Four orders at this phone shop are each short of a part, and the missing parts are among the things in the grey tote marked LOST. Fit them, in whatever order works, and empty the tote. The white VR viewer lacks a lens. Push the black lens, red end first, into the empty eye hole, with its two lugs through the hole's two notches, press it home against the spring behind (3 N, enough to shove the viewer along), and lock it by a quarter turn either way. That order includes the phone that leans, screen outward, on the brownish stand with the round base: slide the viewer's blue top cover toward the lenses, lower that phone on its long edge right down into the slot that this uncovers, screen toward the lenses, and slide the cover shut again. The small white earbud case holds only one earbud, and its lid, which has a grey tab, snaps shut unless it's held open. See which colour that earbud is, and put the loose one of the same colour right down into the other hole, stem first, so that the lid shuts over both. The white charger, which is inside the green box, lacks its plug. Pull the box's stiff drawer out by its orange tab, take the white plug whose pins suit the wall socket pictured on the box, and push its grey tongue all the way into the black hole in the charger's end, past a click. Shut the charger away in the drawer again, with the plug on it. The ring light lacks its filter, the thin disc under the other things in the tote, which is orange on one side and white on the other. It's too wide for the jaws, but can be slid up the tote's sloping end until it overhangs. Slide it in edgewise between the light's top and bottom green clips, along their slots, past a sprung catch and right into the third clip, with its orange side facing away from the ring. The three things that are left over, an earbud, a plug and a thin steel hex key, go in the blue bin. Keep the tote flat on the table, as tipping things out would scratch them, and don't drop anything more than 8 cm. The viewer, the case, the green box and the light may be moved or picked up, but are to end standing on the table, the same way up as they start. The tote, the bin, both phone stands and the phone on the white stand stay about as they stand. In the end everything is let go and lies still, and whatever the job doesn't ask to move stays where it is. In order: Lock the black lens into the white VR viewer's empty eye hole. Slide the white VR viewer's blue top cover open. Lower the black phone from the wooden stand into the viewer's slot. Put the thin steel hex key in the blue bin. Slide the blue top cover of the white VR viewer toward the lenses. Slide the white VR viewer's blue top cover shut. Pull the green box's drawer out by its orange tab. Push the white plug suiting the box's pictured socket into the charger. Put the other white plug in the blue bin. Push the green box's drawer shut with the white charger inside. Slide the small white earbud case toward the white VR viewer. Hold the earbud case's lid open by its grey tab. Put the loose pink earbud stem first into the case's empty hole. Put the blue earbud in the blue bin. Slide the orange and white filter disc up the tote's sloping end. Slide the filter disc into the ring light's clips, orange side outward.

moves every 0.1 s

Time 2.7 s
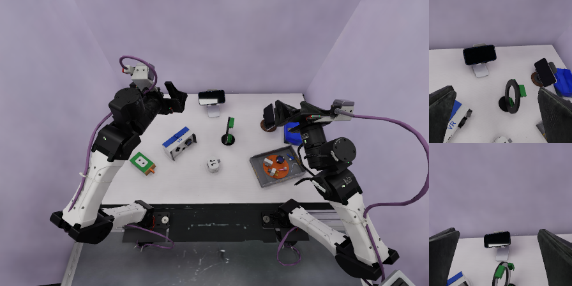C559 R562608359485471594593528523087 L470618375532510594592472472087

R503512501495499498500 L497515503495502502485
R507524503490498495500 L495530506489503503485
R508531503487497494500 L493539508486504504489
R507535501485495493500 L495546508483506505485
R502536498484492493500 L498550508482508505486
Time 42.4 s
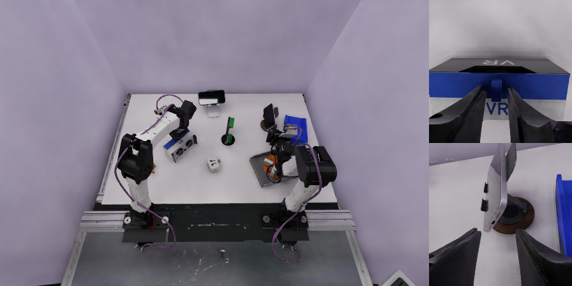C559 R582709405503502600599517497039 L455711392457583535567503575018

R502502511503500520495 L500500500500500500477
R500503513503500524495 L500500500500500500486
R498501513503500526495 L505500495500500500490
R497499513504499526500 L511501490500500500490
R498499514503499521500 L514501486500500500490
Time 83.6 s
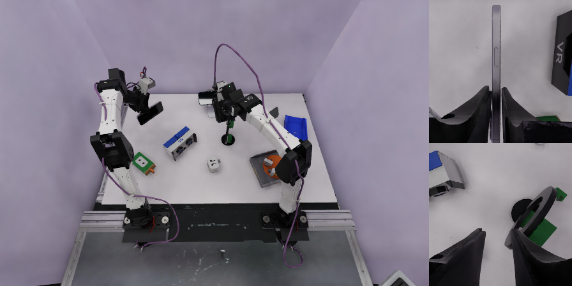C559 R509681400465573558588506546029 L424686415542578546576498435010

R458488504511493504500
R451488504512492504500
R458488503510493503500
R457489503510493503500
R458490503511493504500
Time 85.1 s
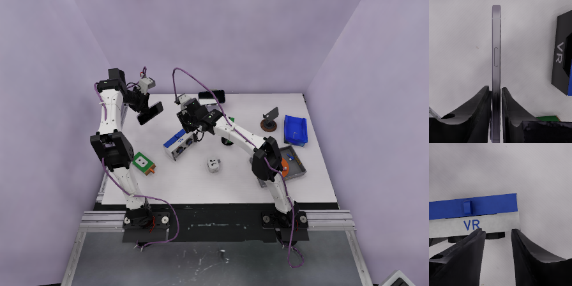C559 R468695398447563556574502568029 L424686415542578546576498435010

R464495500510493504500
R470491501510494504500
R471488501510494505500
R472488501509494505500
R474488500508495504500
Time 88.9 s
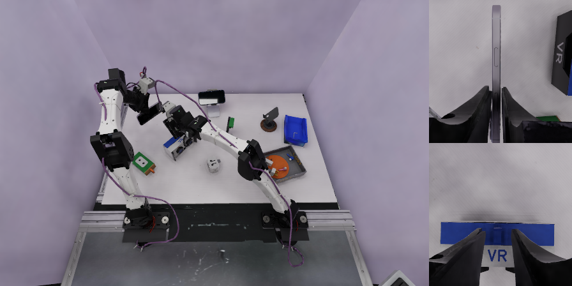C559 R454703396442562553566498575029 L424686415542578546576498435010

R505522497497502496500
R505522497497502496500
R504524497497502496500
R503524498498502497500
R503525498498502497500
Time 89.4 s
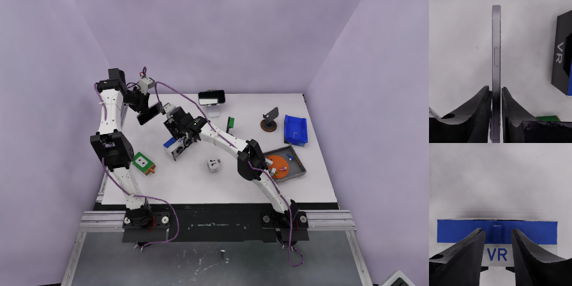C559 R454706396444564552566498575029 L424686415542578546576498435010

R503523499498502498500
R501516500
R500511501
R500509501
R500509500
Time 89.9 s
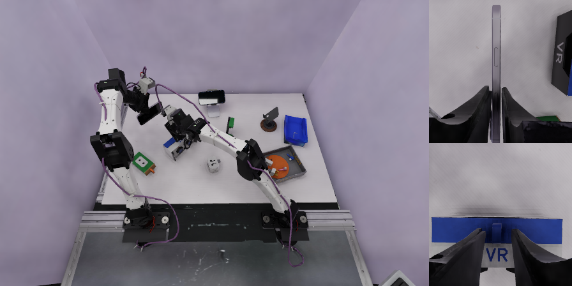C559 R455709396444565551567498575029 L424686415542578546576498435010

R501509500
R501508500
R501505500
hold
hold
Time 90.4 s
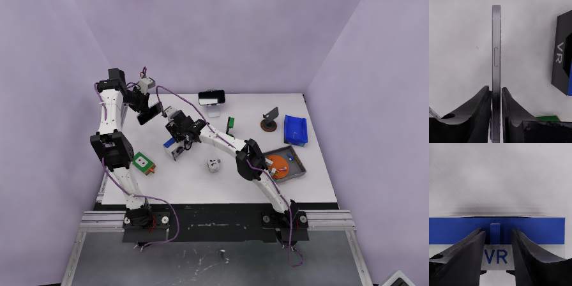C559 R455712396445566552568498574029 L424686415542578546576498435010

hold
hold
hold
hold
R500500499500500499471
R500500500500500499471
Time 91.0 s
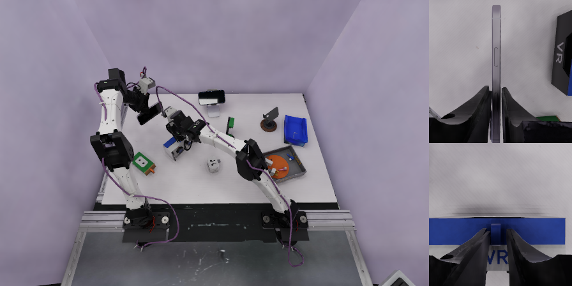C559 R455711396446566552568498573014 L424686415542578546576498435010

R500500500500500499483
R500499501500499500491
R500500500500499500491
R500499500500500500491
R506500495
R511500490
R516501486
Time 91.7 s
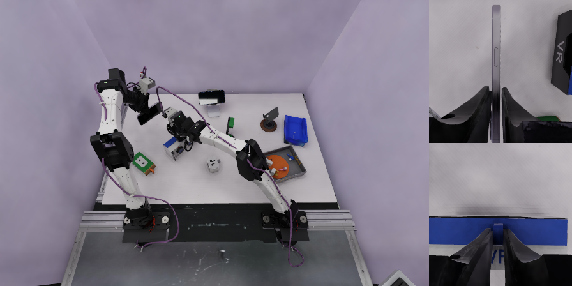C559 R456711395445565553568498573010 L424686415542578546576498435010

R517502485
R516502486
R511502490
R511502491
R511502491
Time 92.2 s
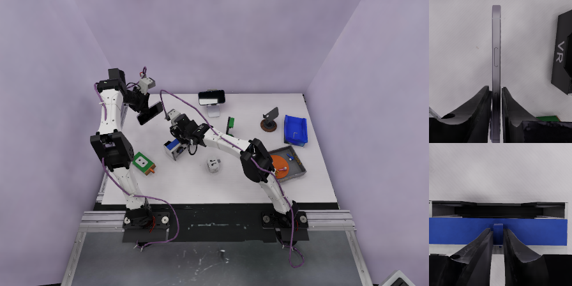C559 R459711392444564553568498573010 L424686415542578546576498435010

R513502489
R515502488
R515503487
R512502490
R510502492
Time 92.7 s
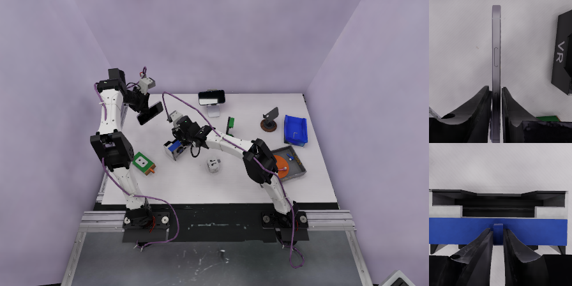C559 R461711390444564553568498574010 L424686415542578546576498435010

R508502494
R508502494
R508502494
R508502494
R507502495
R505502496
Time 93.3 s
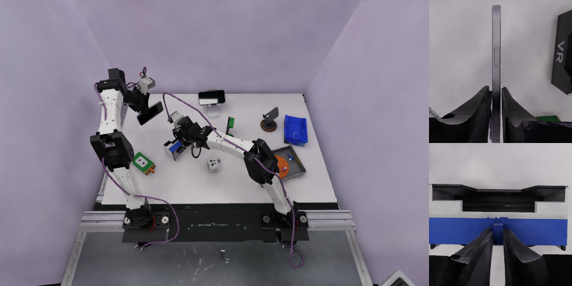C559 R462711389445564553568498574010 L424686415542578546576498435010

R504502498
R503502498
R503502498
R503502499
R502502499
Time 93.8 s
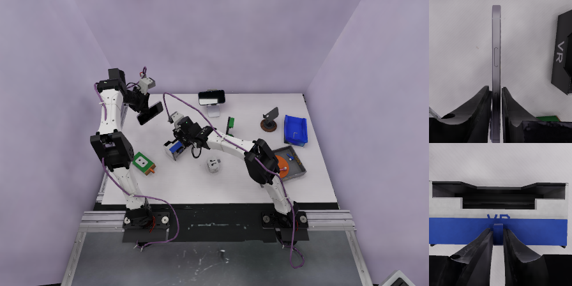C559 R463711388445565553568498574010 L424686415542578546576498435010

R502502500
R501501500
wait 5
R501501500500500499514
hold
hold
R500501502500500500491
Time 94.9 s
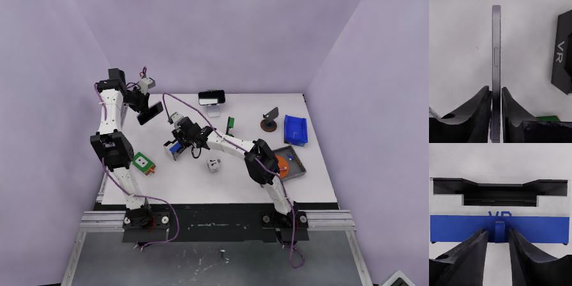C559 R463712387446566552568498574021 L424686415542578546576498435010

R499500502500500500489
R499500501500499500492
R497500500
R497500501
R496500501
R497500501
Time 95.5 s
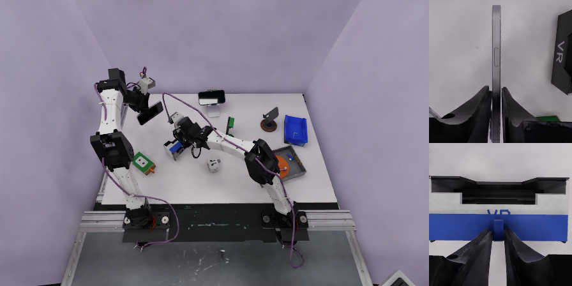C559 R464712387447567552568497573013 L424686415542578546576498435010

R496500501501499501511
R496500501501499501511
R496500501501499501509
R497500501
R497500501
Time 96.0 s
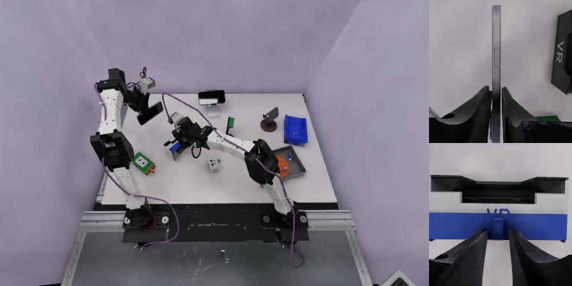C559 R464712387447567552568496574023 L424686415542578546576498435010

R497500501
R497485500500500502506
R497470500500500502506
R498469500
R495475485501499502500
R495491469
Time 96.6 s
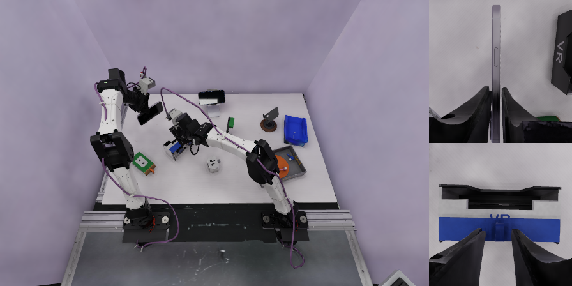C559 R462707387446566552567497574029 L424686415542578546576498435010

R496498463500498500500
R492493456 L512501492
R488483456503498506500 L524501484
R486478457504499508500 L534501477
R489473472505502509500 L528492482503500501491
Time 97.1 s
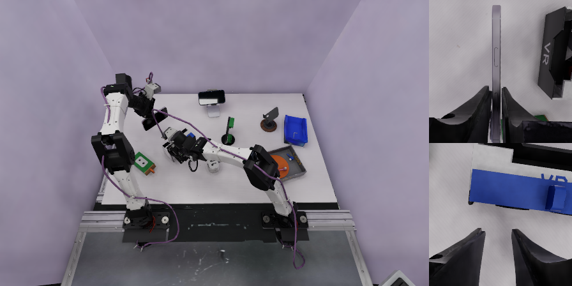C559 R461717368447573544560495580029 L431690409544580541574493433010

R489473476505503510500 L525485486506499501491
R489477475505503510500 L522487487506498501491
R490481467505503509500 L525495482504497501491
R490479474505503509500 L521496486503497501491
R488478471505502509500 L523495486504498501491
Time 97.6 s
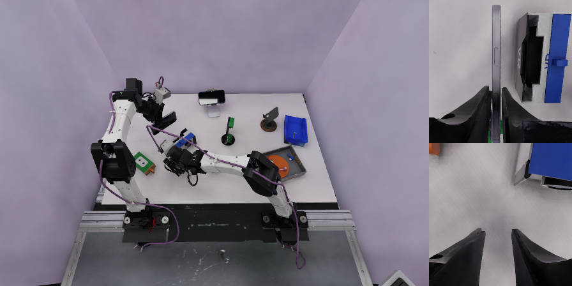C559 R458721354446572543558495581029 L442688402545579542573495431010

R488478472505503510500 L522494487504497501491
R488479469504503510500 L525497483503497502491
R490478476504504509500 L521495486503497501491
R491474487504504509500 L517501489504496501491
R495471500504505509500 L511506492504495501491
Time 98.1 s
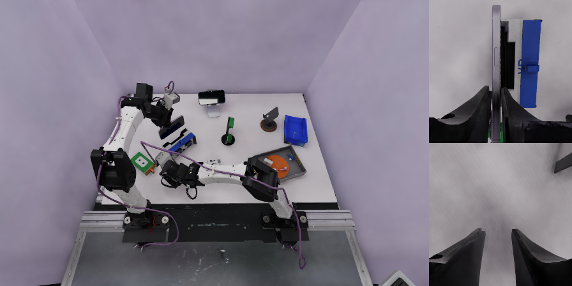C559 R455723342444572542555495583029 L452689395545579542572496431010

R497472506504505509500 L507509495503496501491
R499472508504505509500 L505509500503497501491
R499473508504505508500 L500508505505497501491
R499472508503505508500 L497509505505497501491
R498472507503504508500 L497507504504497501491
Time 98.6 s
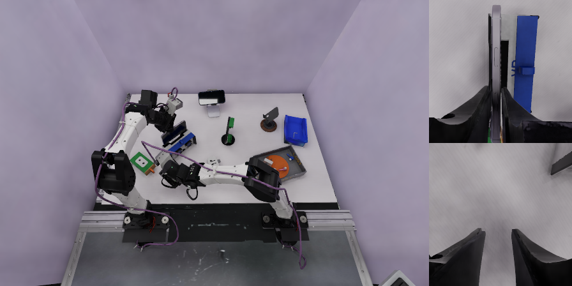C559 R454719343442569544557496582029 L454695393544580541573495432010

R498480505502503506500 L498502505505497501491
R499492504501502503500 L498501505505497501491
R501504502 L497503504504498501491
R502509501 L498504503504498501491
R502510500 L498503503504498501491
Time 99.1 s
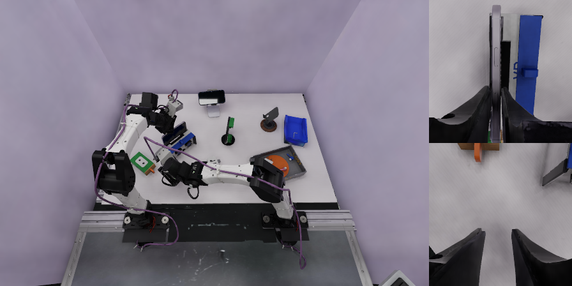C559 R453714344439564547560497580029 L454698393544579542573496432010

R502509500 L498501503504498501491
R502508500 L498498503504498501491
R501508500 L498496504504498501491
R501507500 L498496503504498501491
R501507499 L498496502503498501491
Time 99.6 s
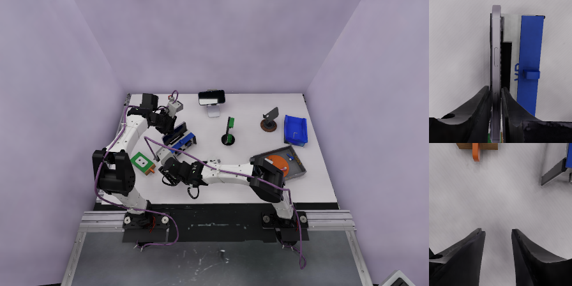C559 R454714344440564547560497580029 L454699393544579543573496432010

R500507499 L498496502503498501491
R500506499 L498496502503498501491
R500505499 L499497501
R500502499
hold
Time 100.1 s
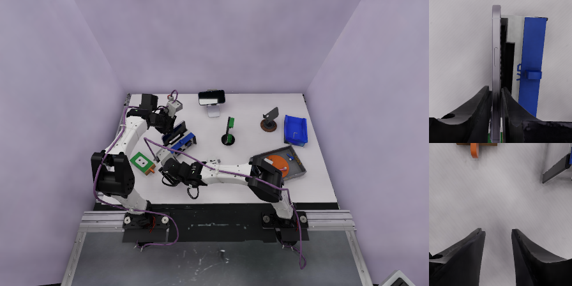C559 R454716344441565547560497580029 L454697394542578546575499433010

hold
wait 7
R503502496 L499500498500502500491
R505504494 L499498496500503499491
R507506492 L498497494500504499491
R505502493 L499497495500504499491
